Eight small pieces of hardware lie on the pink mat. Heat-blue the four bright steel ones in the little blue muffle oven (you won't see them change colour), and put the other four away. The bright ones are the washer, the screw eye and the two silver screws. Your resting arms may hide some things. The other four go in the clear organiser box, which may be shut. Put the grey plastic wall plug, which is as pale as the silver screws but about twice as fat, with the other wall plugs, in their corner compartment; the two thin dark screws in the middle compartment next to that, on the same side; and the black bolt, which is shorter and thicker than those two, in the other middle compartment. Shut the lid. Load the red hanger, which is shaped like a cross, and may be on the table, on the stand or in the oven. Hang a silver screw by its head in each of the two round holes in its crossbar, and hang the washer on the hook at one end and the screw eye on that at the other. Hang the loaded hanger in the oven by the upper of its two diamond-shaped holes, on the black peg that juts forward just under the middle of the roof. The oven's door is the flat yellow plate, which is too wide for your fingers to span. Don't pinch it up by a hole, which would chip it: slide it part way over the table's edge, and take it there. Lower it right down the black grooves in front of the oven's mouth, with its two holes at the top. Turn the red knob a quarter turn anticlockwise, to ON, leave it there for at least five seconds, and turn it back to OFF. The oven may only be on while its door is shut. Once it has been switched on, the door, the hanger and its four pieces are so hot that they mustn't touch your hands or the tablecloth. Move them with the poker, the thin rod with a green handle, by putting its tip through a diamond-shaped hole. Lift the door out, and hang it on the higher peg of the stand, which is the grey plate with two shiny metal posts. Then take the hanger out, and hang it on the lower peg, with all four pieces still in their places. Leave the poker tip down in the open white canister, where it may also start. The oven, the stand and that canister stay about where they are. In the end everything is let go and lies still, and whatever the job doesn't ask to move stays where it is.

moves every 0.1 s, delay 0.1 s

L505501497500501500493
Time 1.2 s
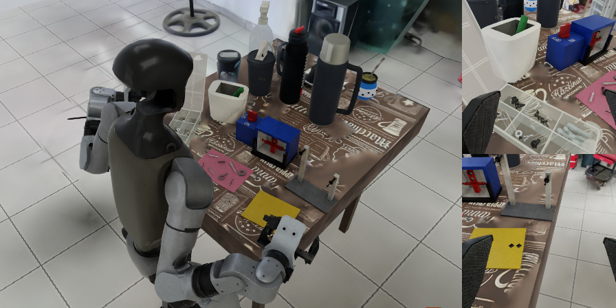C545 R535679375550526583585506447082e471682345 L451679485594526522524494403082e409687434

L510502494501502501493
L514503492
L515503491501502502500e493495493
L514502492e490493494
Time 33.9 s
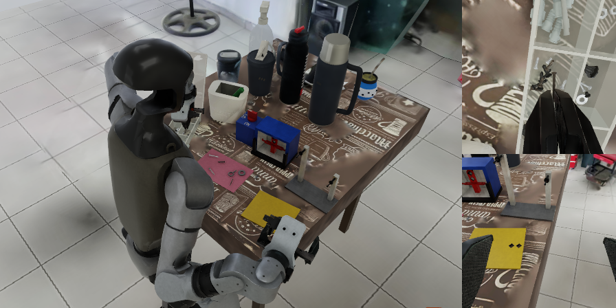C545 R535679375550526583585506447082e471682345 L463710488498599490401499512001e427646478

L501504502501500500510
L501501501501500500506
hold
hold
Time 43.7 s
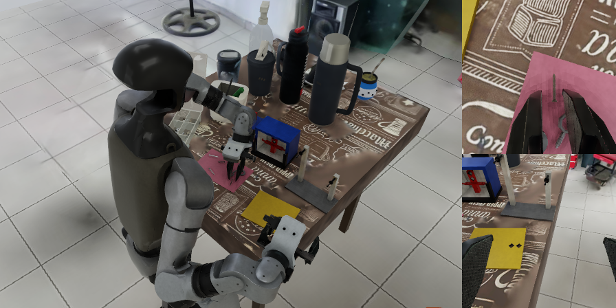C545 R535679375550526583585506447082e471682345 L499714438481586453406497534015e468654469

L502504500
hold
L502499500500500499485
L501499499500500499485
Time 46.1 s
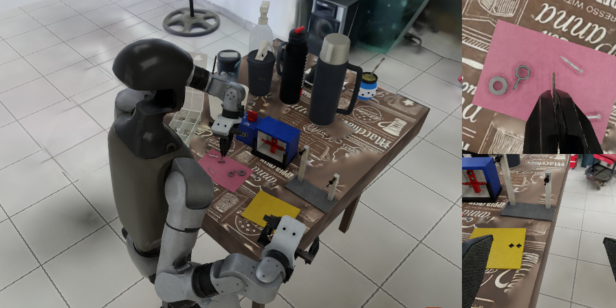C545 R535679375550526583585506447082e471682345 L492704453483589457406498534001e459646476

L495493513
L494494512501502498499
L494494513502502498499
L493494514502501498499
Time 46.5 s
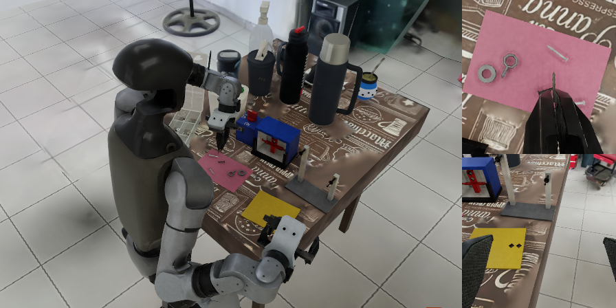C545 R535679375550526583585506447082e471682345 L490702457483590459406498534001e456645477

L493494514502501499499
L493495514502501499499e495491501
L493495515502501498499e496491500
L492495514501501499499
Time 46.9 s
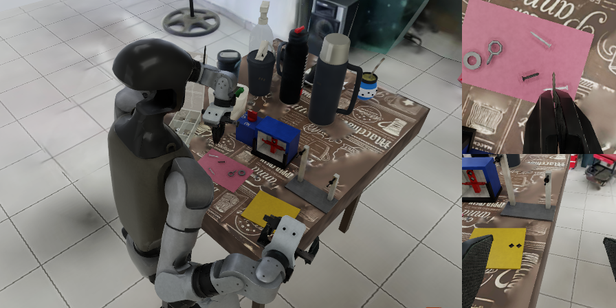C545 R535679375550526583585506447082e471682345 L487701463484591462407498536001e453643478

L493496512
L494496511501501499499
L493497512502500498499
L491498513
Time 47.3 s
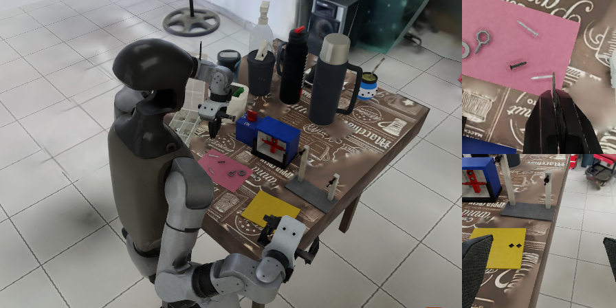C545 R535679375550526583585506447082e471682345 L484700467484592464407498536001e451642478

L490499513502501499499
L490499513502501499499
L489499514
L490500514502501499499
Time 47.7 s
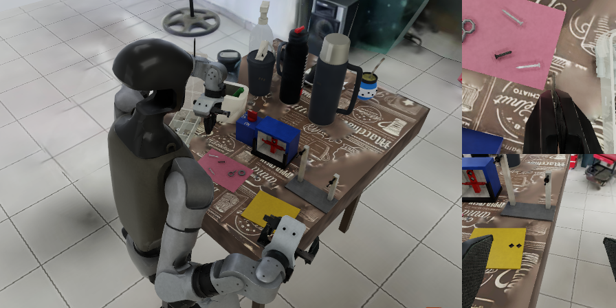C545 R535679375550526583585506447082e471682345 L481699471486593466407499536001e449641479

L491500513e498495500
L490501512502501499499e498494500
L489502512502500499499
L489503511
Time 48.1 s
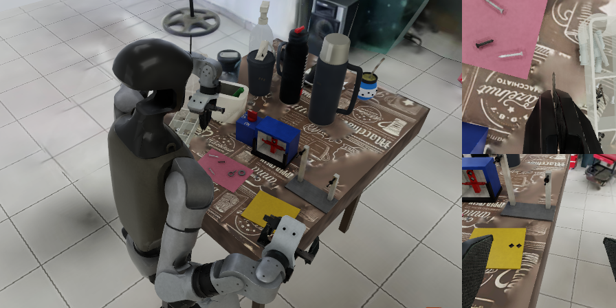C545 R535679375550526583585506447082e471682345 L477699476486594468407498537001e447640479

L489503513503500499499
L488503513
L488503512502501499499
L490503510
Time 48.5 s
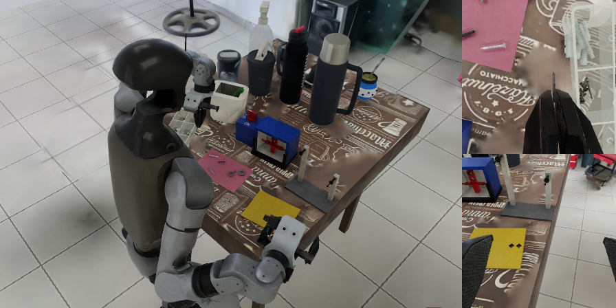C545 R535679375550526583585506447082e471682345 L473700480487595470407499537001e445640479

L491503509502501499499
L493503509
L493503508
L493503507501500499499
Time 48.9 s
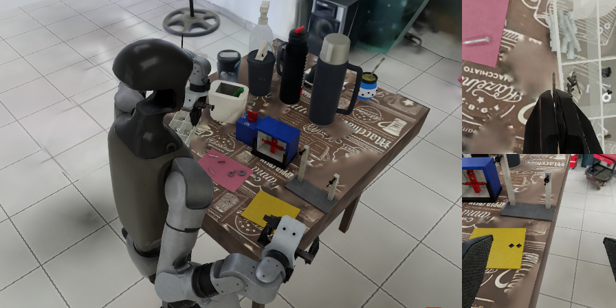C545 R535679375550526583585506447082e471682345 L470702483487595472408498538001e443641479

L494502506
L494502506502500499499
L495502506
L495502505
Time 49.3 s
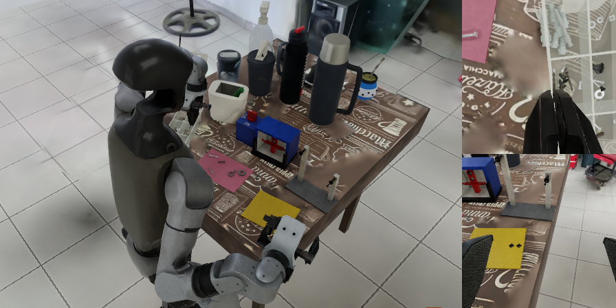C545 R535679375550526583585506447082e471682345 L468703485488596474408499538001e442642480

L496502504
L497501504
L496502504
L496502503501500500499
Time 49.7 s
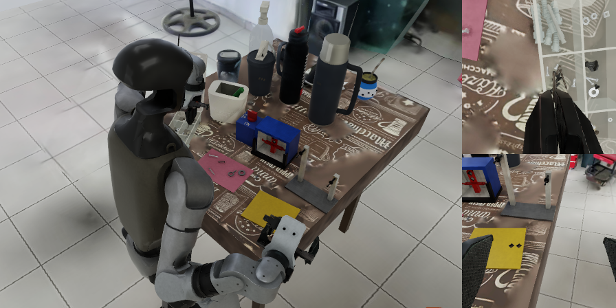C545 R535679375550526583585506447082e471682345 L466703486488596474408499538001e442642480

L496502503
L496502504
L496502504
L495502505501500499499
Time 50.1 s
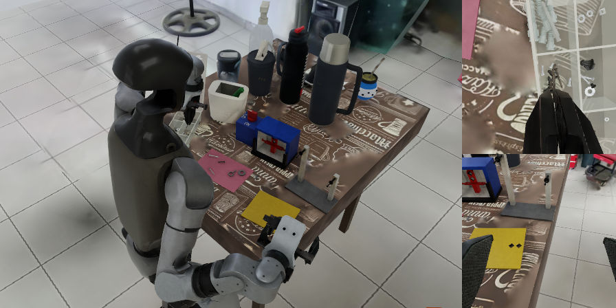C545 R535679375550526583585506447082e471682345 L465704487488596475408498538001e441643480

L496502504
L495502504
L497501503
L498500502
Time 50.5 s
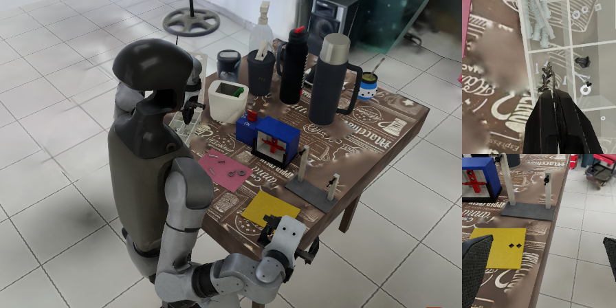C545 R535679375550526583585506447082e471682345 L464705488489596476408499539001e441643480

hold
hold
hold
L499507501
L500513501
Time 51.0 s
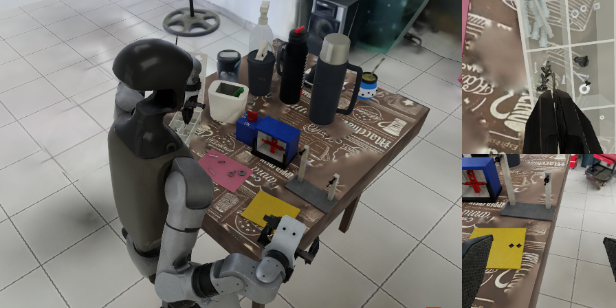C545 R535679375550526583585506447082e471682345 L464705489489596476408499539001e441644480

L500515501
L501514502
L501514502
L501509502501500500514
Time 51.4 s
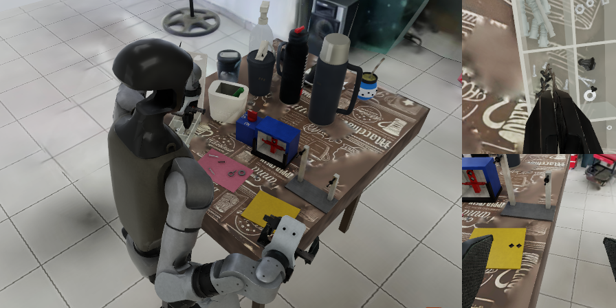C545 R535679375550526583585506447082e471682345 L464710489489596475408499539001e442646480

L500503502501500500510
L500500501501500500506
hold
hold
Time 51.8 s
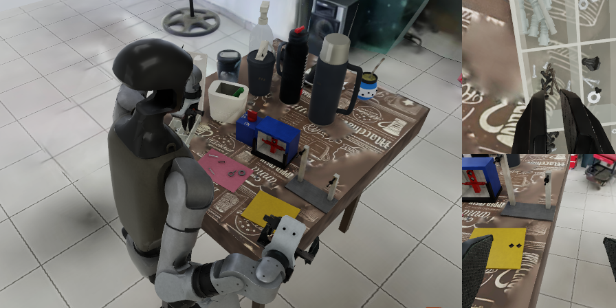C545 R535679375550526583585506447082e471682345 L464712489488596476408499539010e443647480

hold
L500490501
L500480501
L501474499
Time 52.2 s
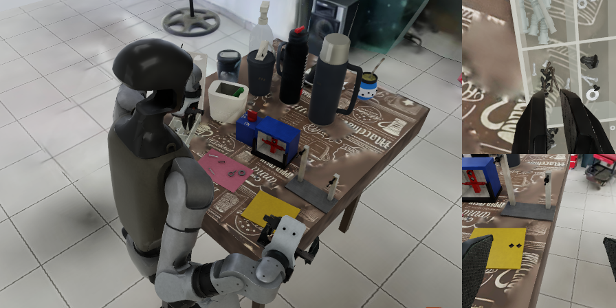C545 R535679375550526583585506447082e471682345 L464710489489597477408499539010e442646480

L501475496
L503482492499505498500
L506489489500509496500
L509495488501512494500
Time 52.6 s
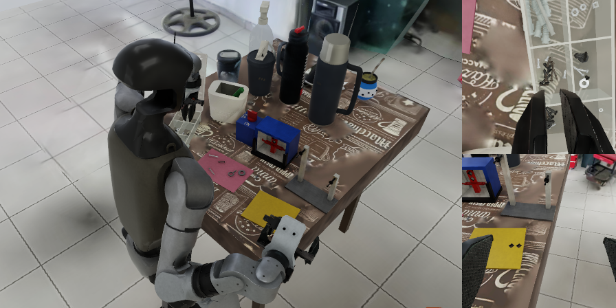C545 R535679375550526583585506447082e471682345 L465701488490597477409500541010e440641480

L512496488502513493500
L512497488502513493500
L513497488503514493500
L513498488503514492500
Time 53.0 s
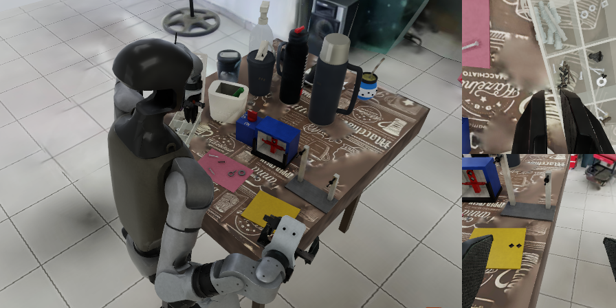C545 R535679375550526583585506447082e471682345 L468700484494598480416506554010e438640479

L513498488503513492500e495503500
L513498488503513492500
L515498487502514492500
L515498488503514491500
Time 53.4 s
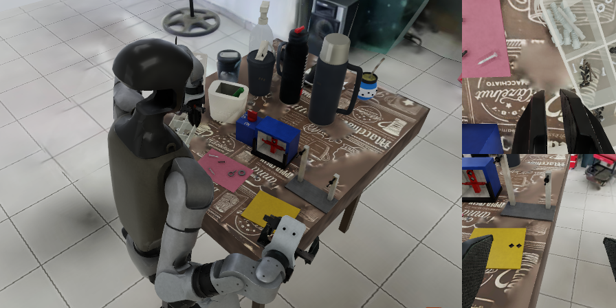C545 R535679375550526583585506447082e471682345 L471700481499599483425511565010e436640479

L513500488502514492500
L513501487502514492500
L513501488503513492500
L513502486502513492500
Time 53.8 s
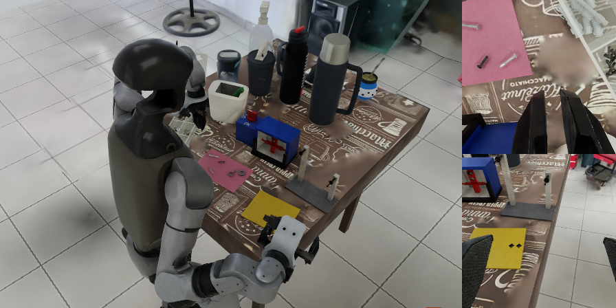C545 R535679375550526583585506447082e471682345 L476700476507599485439516578010e436640479

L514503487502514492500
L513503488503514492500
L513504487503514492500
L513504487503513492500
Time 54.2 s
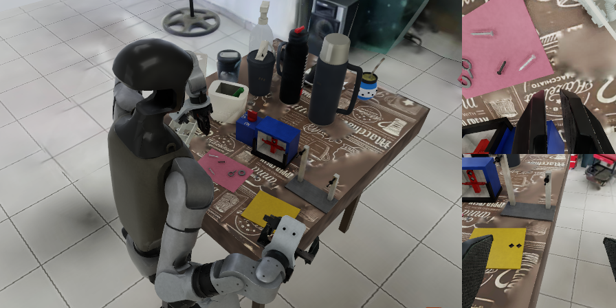C545 R535679375550526583585506447082e471682345 L480701472514598486454519587010e436641479

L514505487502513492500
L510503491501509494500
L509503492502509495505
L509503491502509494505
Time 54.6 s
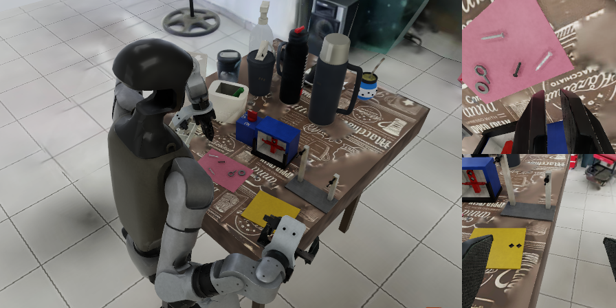C545 R535679375550526583585506447082e471682345 L483703468519597486467520592011e437643480

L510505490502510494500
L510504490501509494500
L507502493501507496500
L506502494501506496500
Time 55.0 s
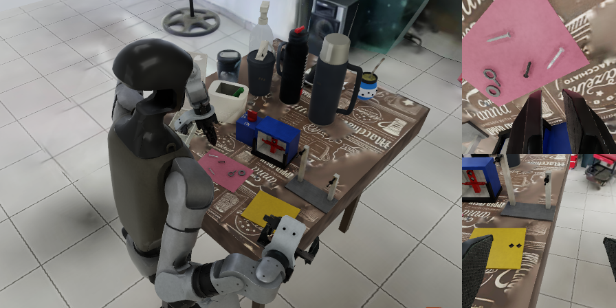C545 R535679375550526583585506447082e471682345 L485704466523596486477519595015e438644480

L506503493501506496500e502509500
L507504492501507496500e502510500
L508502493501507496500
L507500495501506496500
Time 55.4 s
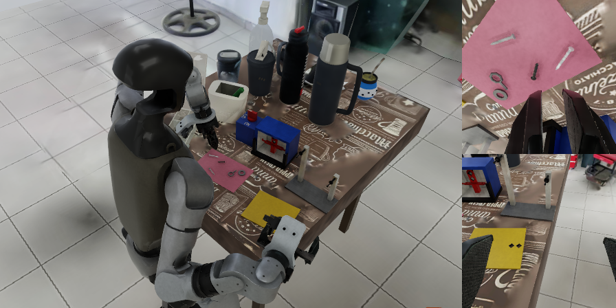C545 R535679375550526583585506447082e471682345 L487706464526595485485519597015e438647480

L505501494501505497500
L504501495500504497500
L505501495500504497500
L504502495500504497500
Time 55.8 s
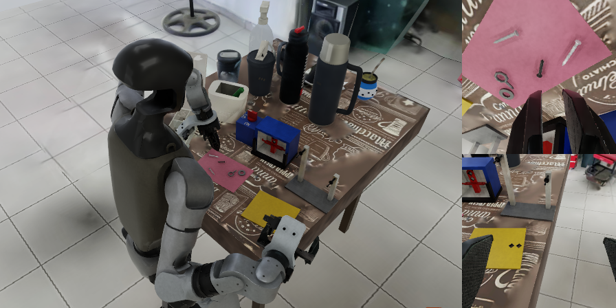C545 R535679375550526583585506447082e471682345 L488707463528595485490519598015e439648480

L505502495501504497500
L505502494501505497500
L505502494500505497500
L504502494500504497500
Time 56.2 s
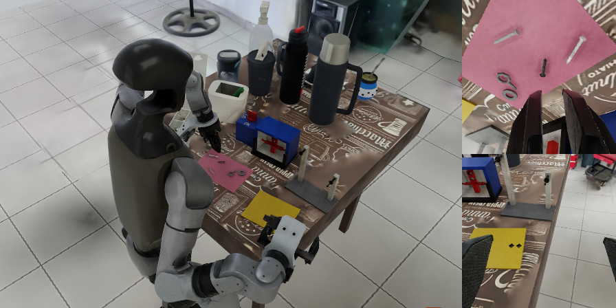C545 R535679375550526583585506447082e471682345 L490708461530594484495518598015e439649480

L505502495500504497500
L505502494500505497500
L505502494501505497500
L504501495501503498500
